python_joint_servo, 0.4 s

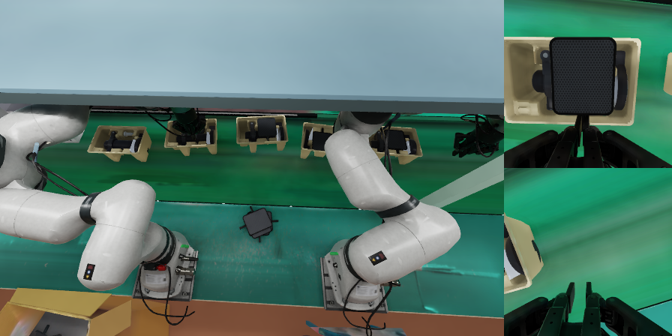R joints -154 -81 85 -118 80 89 -73, 379 -741 158, 0 0 -100, -34 -94 0, 20. L joints -96 -79 83 -140 77 93 -63, 437 279 145, -2 0 -100, 10 -99 0, 6. Camera -107 -3 919, 46 4 -89, 5 -100 -2
right.servo_j([-2.684, -1.421, 1.484, -2.056, 1.395, 1.562, -1.267])
right.gripper.move(0.020)
left.servo_j([-1.677, -1.377, 1.454, -2.443, 1.337, 1.629, -1.097])
left.gripper.move(0.006)

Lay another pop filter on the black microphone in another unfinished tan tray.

left.servo_j([-1.670, -1.378, 1.502, -2.456, 1.378, 1.661, -1.089])
left.gripper.move(0.000)
